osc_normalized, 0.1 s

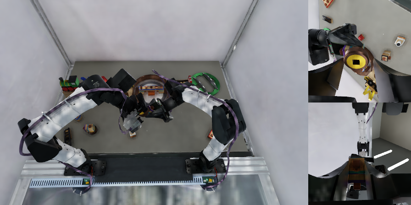R 187 -9 235, -43 86 -28, -90 -43 6, 31. L 180 16 274, -6 -59 -81, -38 76 -52, 63. Camera -184 -23 902, 54 -2 -84, -2 -100 2

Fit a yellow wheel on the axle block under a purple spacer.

[-0.003, 0.000, -0.006, -0.003, -0.001, 0.005, 1.00, 0.007, 0.021, 0.036, 0.000, 0.000, 0.000, -0.51]
